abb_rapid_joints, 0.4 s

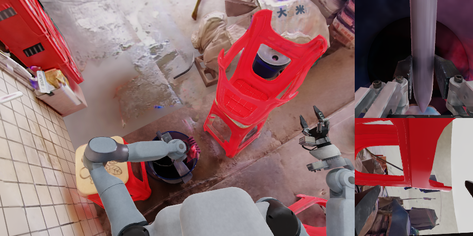R joints -130 56 99 121 -20 26 -1, 352 -527 823, 100 4 0, 0 2 100, 101. L joints 165 67 -89 -100 -155 -26 -62, 400 72 372, 24 12 -96, 40 -92 -1, 24. Camera 105 72 1637, 36 -7 -93, -18 -98 0
T_ROB_R: MoveAbsJ [-130.3,56.2,99.0,121.1,-20.5,25.5,-1.3], vmax, fine, tool0;
T_ROB_R: g_MoveTo 101.1;
T_ROB_L: MoveAbsJ [165.4,66.7,-89.1,-100.2,-154.7,-25.6,-62.0], vmax, fine, tool0;
T_ROB_L: g_MoveTo 24.3;

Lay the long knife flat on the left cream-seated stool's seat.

T_ROB_R: g_MoveTo 101.2;
T_ROB_L: MoveAbsJ [153.8,57.6,-89.2,-111.7,-154.6,-13.6,-64.2], vmax, fine, tool0;
T_ROB_L: g_MoveTo 0.0;
